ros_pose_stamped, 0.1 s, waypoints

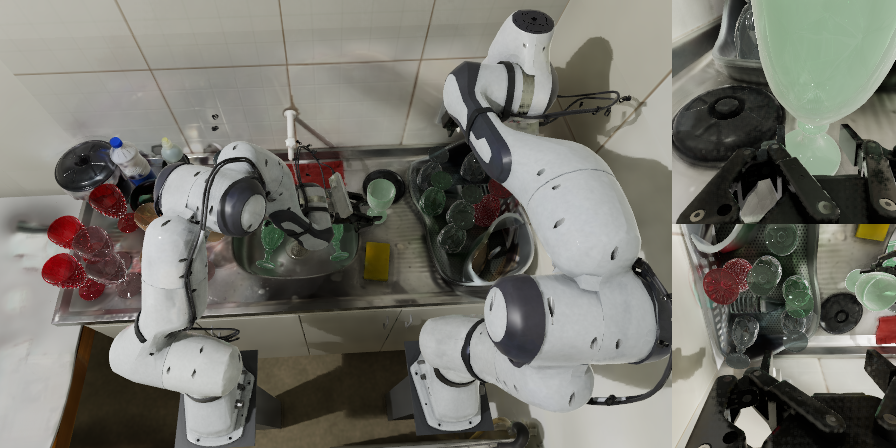R 482 -352 402, 15 0 -99, 0 100 0, 88. L 484 -163 35, 21 -90 -38, -97 -22 0, 54. Camera -153 5 1174, 46 -3 -89, -5 -100 0
right_pose: {position: {x: 0.4820, y: -0.3518, z: 0.4018}, orientation: {x: -0.002, y: 0.997, z: 0.000, w: 0.073}}
right_gripper: {position: 0.0878}
left_pose: {position: {x: 0.4841, y: -0.1631, z: 0.0346}, orientation: {x: 0.650, y: -0.516, z: 0.435, w: 0.348}}
left_gripper: {position: 0.0542}

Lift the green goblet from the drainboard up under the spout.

right_pose: {position: {x: 0.4821, y: -0.3520, z: 0.4016}, orientation: {x: -0.002, y: 0.997, z: -0.002, w: 0.079}}
left_pose: {position: {x: 0.4875, y: -0.1731, z: 0.0315}, orientation: {x: 0.651, y: -0.516, z: 0.435, w: 0.347}}
left_gripper: {position: 0.0146}
